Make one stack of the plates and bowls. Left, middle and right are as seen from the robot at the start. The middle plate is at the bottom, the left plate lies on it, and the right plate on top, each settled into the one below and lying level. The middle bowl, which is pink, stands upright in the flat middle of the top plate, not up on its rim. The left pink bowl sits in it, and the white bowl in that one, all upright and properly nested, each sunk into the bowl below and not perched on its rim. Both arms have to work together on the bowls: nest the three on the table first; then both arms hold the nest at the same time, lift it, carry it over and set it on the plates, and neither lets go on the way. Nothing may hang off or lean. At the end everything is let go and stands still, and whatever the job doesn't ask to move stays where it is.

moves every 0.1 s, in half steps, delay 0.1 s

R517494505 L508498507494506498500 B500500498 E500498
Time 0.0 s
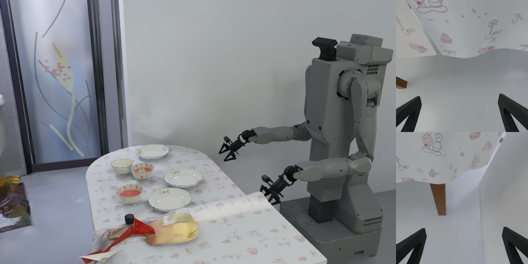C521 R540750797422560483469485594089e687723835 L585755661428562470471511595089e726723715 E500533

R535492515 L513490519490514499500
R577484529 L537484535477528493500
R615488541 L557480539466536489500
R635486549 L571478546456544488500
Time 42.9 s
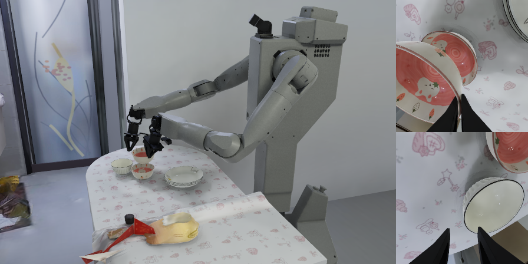C521 R404707719483595473488470405033e514636771 L437699679469594516558532425004e539655602 E486557

R487496505 L494488501
R495492507 L494488501
R502500514 L496492500
R502502514 L498494502
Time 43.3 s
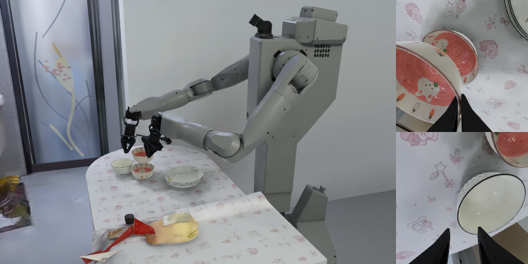C521 R401708716483595473489471405033e510634767 L437698679468593517558533426004e539655602 E486557

R502502514 L500496502
R501500512
R501500510
R501500506
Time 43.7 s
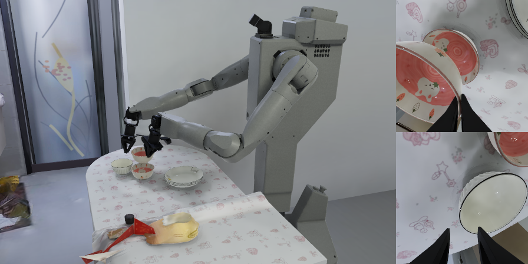C521 R401708717483595474489472405033e510634767 L437698679468593517558533426004e539655602 E486557

hold
hold
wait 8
L497518494498500498497
L493538491498500496497
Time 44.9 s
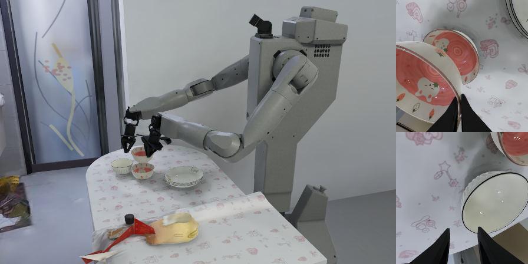C521 R401708718483595474489472405033e510633767 L437698679468593517558533425004e539655602 E486557

L495558489495498494497
Re491476513 L497568490495498494497
R496514498e486476502 L502562502
R482520502498500502500 L507556507
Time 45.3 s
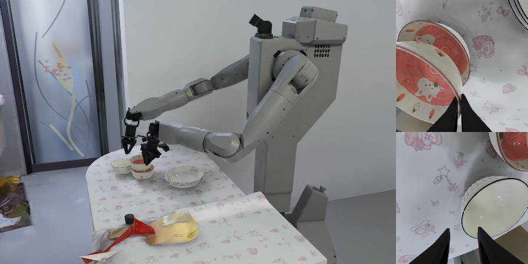C521 R403711717485595474489473404033e510633767 L434709675470594514559530425004e539656604 E486557

R477528496 L507542505
R486540485 L504530504
R495536470 L502516502
R499526470e485488471 L502506502
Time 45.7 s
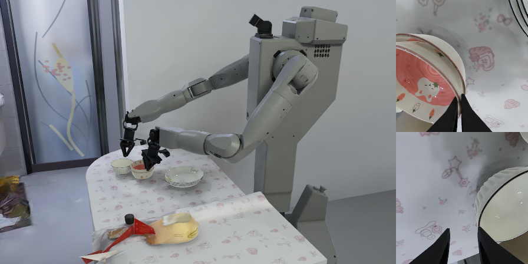C521 R398716721483595474487472405033e508632764 L435716676470594515559530425004e540657606 E486557

R498512482e489484489 L504504500498500498514
R497500492 L504502500498500498512
R497494492 L504502502500500498510
R500498496 L504504502
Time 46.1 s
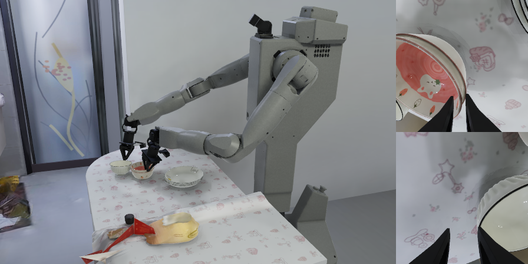C521 R398719718483595474488472405033e506631760 L435716677470594514559530425014e540657606 E486557

R502498496 L504504500
R502498496
R500498498500502500468 L508484497
R502498498500500500468 L511466493
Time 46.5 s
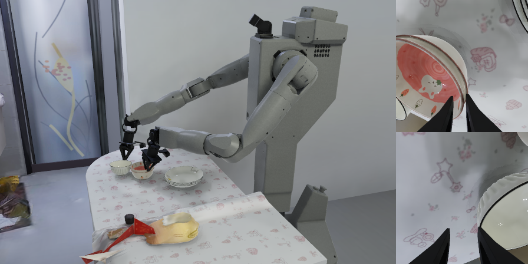C521 R398719718483595474488471405026e506631760 L435716677470594514559530425015e540657605 E486557

R502498500500500500482 L516448464500514500528
L517446432500526498528
R500482498 L512456392498534498516
R500468498e493472525 L505460379498536498500
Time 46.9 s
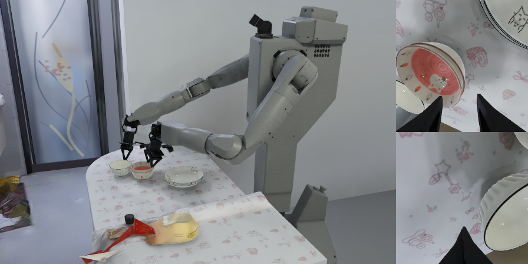C521 R398719717483595474488472405000e506630760 L440707673474594520547531418040e541655598 E486557

R500444498e493460543 L506472407498526498500
R492414515 L503478439500516498500
R485382514 L502488478500508500500
R491376507 L504494500
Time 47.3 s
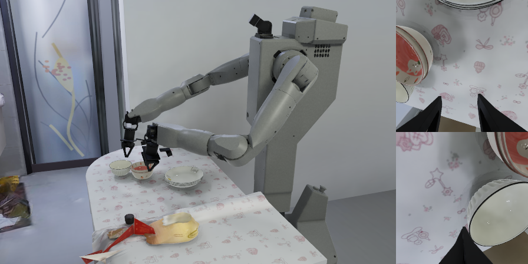C521 R401711714485595474488472405000e505626766 L440702655479595522535529411041e543651584 E486557

R521408490500490502500 L502496504
R548438477500480502500e508456557
R576468458500470500500e512462557
R589484452500464500500
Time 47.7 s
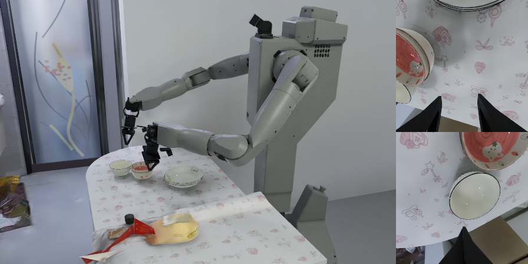C521 R406693710485595472497471404000e506618776 L440702655479595523534529410041e543651583 E486557

R580492457500466500500
R568496463500472500500
R548502479500482500500e500470518
R537502488500488500500e496464515
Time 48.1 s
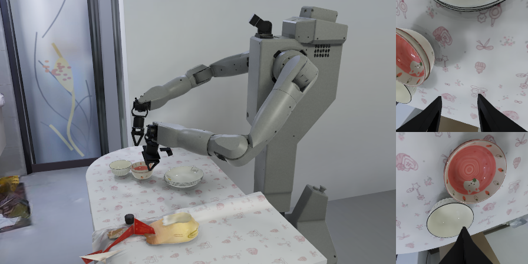C521 R421692700492595469518471406000e508616783 L440702655479595523533529410041e543651583 E486557

R510492503
R486472501
R486478501
R494494505
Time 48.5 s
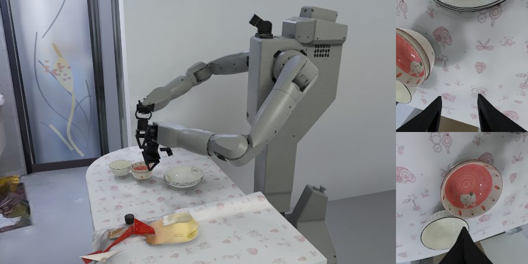C521 R425694699494595469522471407000e508613784 L440702655479595523533529410041e543651583 E486557

R499498506
R500498504
R500498504
R498498504
hold
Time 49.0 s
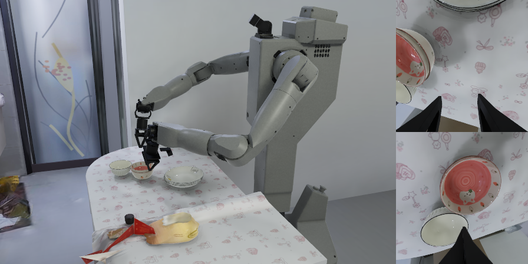C521 R424693699493595469522471407000e508612784 L440702655479595523533529410041e543651583 E486557

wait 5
R495492507500506500533
R487488513500512500533
R467494530500534500526
R446500544500552500507
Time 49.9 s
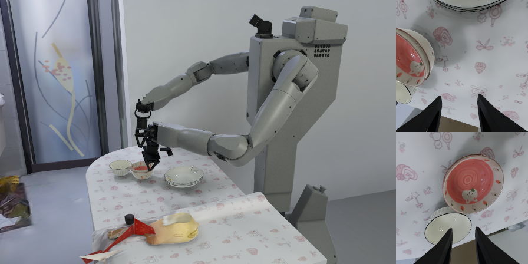C521 R423693701491595470515471405029e508612785 L440702655479595523533529410041e543651583 E486557

R435506553502560498500
R435508551500560498500
R449526536500548498500
R467540512500532498500
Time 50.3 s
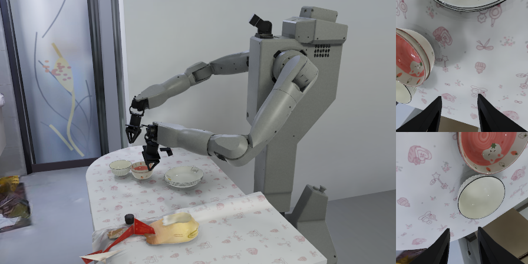C521 R408692714479595477475472407033e508613784 L440702655479595523533529410041e543651583 E486557

R483558490500516498500
R490570481500506498500
R496562480
R500548484
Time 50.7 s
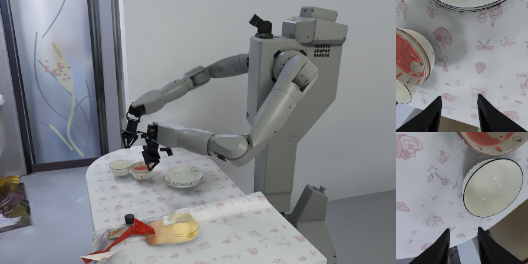C521 R403702715476595480464472411033e506618777 L440702655479595523533529410041e543651583 E486557

R500522486
R501506492
R501498494
R501498494
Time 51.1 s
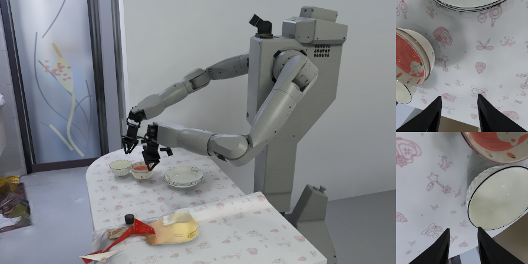C521 R403708714477595481464473411033e506620774 L440702655479595523533529410041e543651583 E486557

R499498494
R499498494
R502498496
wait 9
R499512492
R496526482498502500500
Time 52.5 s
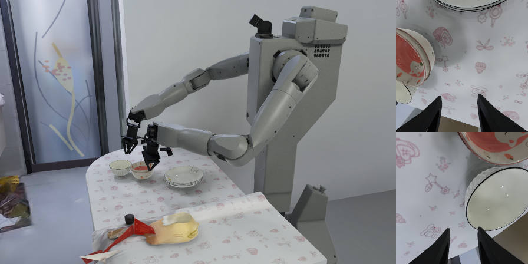C521 R403708714477595480464473411033e505621773 L440702655479595523533529410041e543651583 E486557

R494544481
R494552479
R494542485
R497528488
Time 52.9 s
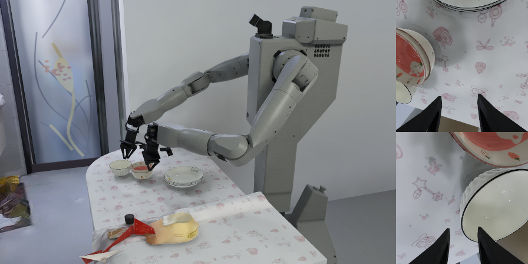C521 R401716711476595479463471412033e505624767 L440702655479595523533529410041e543651583 E486557

R497512494
hold
hold
hold
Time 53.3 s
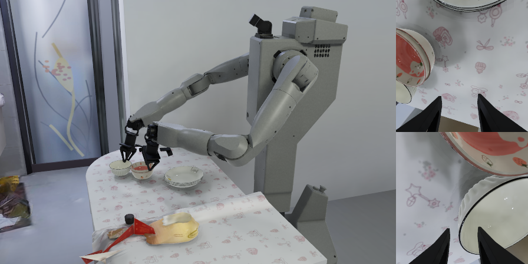C521 R401718709477595479463471412033e504625764 L440702655479595523533529410041e543651583 E486557

R498498502500500500468
R500498500500500500468
R500498500500500500482
R500496498
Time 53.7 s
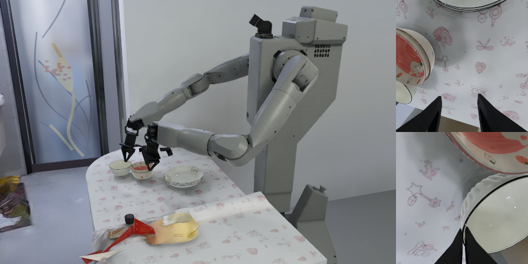C521 R401719710477595479463471412003e504625764 L440702655479595523533529410041e543651583 E486557

hold
R500496498
R500496498
hold
R492486501
R484474502
R482456504
R480436504
R482402502
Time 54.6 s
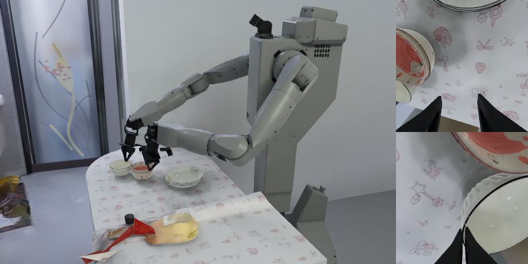C521 R401717710479596481463474411003e504624765 L440702655479595523533529410041e543651583 E486557

R486374498
R499382508498494504498
R511402509498486504498
R542444500498468502498
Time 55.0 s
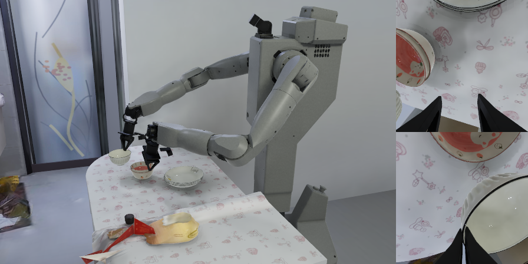C521 R401701708479596480466473410003e503618770 L440702655479595523533529410041e543651583 E486557

R565474489498452502498
R571486484500448502498
R571490488500452500498
R555488490500460500498
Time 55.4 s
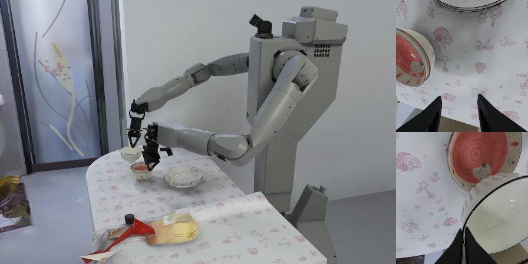C521 R415696704487595473498473404003e506614781 L440702655479595523533529410041e543651583 E486557

R541482492498466502498
R524482497498478502498
R516482498498486500498
R502484504500494502498
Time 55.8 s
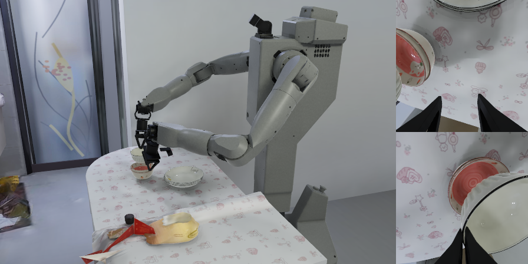C521 R424696702494595471519472406003e508613784 L440702655479595523533529410041e543651583 E486557

R496486502e496482504
R494486503
R490480501
R490480499
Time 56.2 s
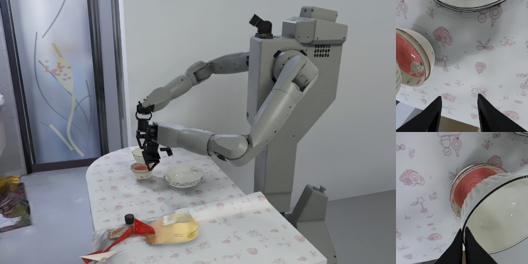C521 R425696703495596472522474406003e508611785 L440702655479595523533529410041e543651583 E486557

R492482499
R494488501
R498492502
R500494500
